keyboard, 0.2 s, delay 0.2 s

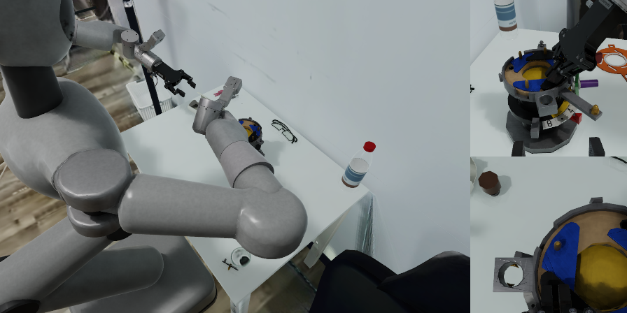R -13 708 694, 23 76 61, 93 1 -36, 5. L -166 630 808, 79 31 -53, -56 0 -83, 50. Camera 878, 0 78 63, 100 0 0

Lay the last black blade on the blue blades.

R> r1 z15
